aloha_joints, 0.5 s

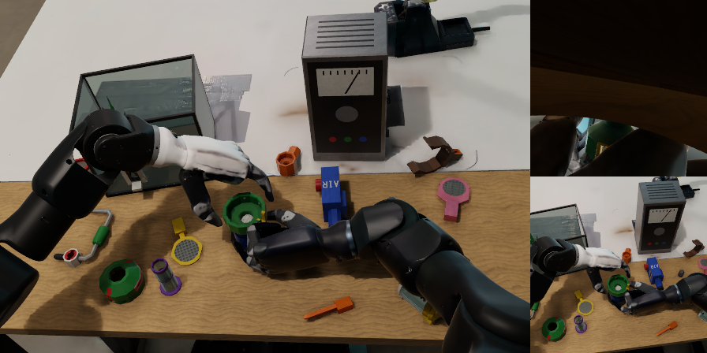R joints -51 -20 64 45 -133 23 -68, 451 21 25, 55 76 -35, -83 52 -19, 49, tips -18 68 182, -20 138 190, -26 87 129, -44 91 126, -64 96 121. L joints -49 19 -24 20 31 -19 -57, 456 32 69, -40 -28 -87, 59 -81 -1, 73, tips 9 81 159, 8 176 161, 19 114 109, 37 109 105, 54 114 103. Camera 12 -189 710, 60 23 -76, 19 -97 -14
[-0.852, 0.323, -0.419, 0.344, 0.539, -0.337, -0.995, 0.93, 0.009, 0.081, 0.159, 0.008, 0.176, 0.161, 0.019, 0.114, 0.109, 0.037, 0.109, 0.105, 0.054, 0.114, 0.103, -0.883, -0.347, 1.115, 0.781, -2.317, 0.407, -1.181, 0.58, -0.018, 0.068, 0.182, -0.020, 0.138, 0.190, -0.026, 0.087, 0.129, -0.044, 0.091, 0.126, -0.064, 0.096, 0.121]

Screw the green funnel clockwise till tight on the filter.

[-0.754, 0.345, -0.486, 0.068, 0.645, 0.098, -0.940, 1.00, 0.009, 0.081, 0.159, 0.008, 0.176, 0.161, 0.019, 0.114, 0.109, 0.036, 0.109, 0.105, 0.054, 0.114, 0.103, -0.887, -0.349, 1.127, 0.781, -2.321, 0.383, -1.187, 0.00, -0.018, 0.068, 0.182, -0.020, 0.139, 0.190, -0.026, 0.087, 0.129, -0.044, 0.091, 0.126, -0.064, 0.096, 0.121]
